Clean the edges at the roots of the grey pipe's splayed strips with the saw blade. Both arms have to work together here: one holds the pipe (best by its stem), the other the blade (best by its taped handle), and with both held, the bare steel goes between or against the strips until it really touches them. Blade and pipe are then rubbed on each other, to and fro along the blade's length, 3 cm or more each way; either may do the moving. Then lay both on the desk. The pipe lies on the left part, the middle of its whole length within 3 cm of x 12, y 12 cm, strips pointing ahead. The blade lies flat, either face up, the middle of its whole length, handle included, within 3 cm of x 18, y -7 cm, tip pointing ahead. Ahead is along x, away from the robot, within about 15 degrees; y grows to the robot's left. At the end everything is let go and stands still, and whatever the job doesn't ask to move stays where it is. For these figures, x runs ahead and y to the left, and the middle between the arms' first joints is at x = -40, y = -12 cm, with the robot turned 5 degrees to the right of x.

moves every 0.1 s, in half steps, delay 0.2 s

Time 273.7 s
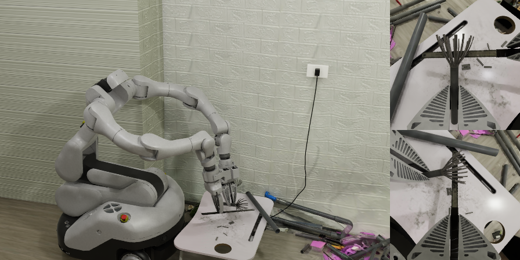C523 R533841802522597505545494411016e448748769 L548851832514596474413499451016e500720910

R479540562516526490500e455548482 L489478595510464511490
R488530563514532493500 L486490600512462511490
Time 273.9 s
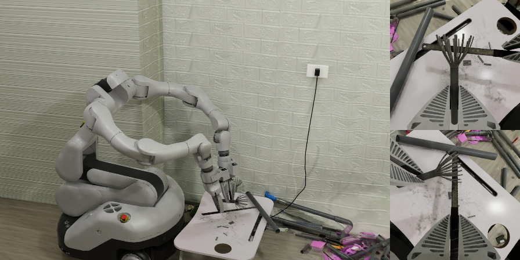C523 R533843806527596508541496409016e444752766 L547848838512596476418496443016e499719915

R489526572512534498500 L483504597514462510490
R487528577509534501500 L482512595514464510490
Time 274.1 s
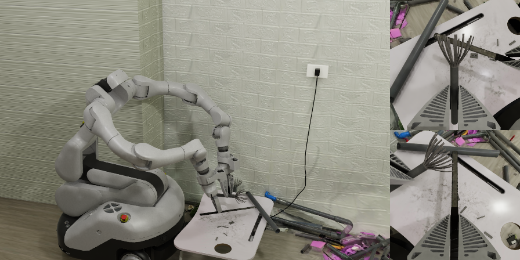C523 R532846811532594510531499405016e440757765 L545846848511598481426495433016e498718920

R490526575507534502500 L482520589513464508490
R490528569508536504500 L483526584513462508490
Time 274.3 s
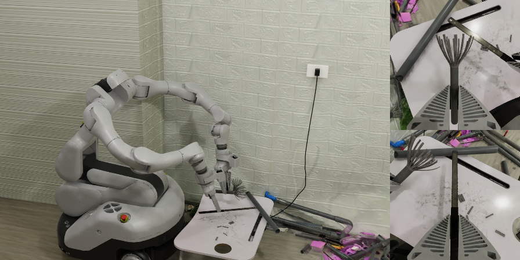C523 R532848817534594508519502402016e438762768 L543846857509599487436496423016e497718924

R492532562503536503500e532464506 L481532572513462508490
R506524542498534501500 L483536565513464506490
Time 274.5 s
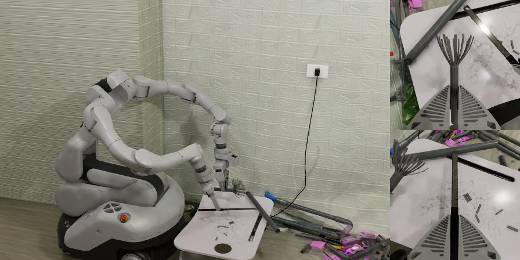C523 R530851825534594506507504400016e438765772 L540848866507599493447498415016e497719927

R536498519496532495500 L484538550510468505490
R526506519495526498500 L483538538508470506490
